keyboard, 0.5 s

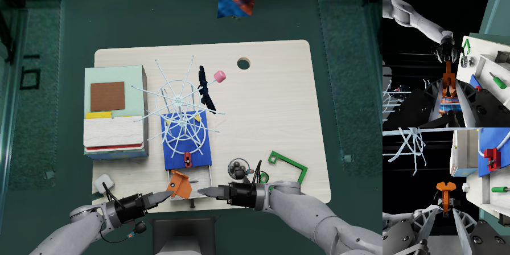R 30 997 49, -100 1 8, 1 100 -3, 32. L -62 998 49, 93 2 36, 0 100 -4, 22. Camera 1163, 0 97 23, 100 0 0

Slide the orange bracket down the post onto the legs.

R> a5 s1 L> d2 x22
